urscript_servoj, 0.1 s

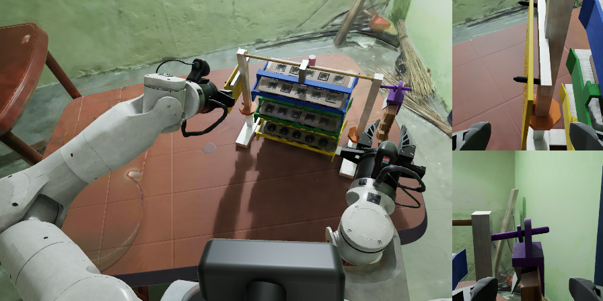R joints 71 91 -105 -144 -6 37 -32, 414 -229 294, 94 -35 -5, -35 -94 0, 45. L joints 10 -34 -15 -107 -112 40 41, 558 141 265, 71 -28 -65, -34 -94 3, 49. Camera -4 -11 851, 54 17 -82, 9 -99 -14
servoj([1.2418, 1.5827, -1.8332, -2.5086, -0.1011, 0.6400, -0.5564]) # right
rq_move(115) # right
servoj([0.1805, -0.5859, -0.2547, -1.8753, -1.9547, 0.6932, 0.7182]) # left
rq_move(102) # left

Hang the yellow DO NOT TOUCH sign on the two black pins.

rq_move(111) # right
servoj([0.1697, -0.5561, -0.2659, -1.9129, -1.9843, 0.7025, 0.7372]) # left
rq_move(99) # left
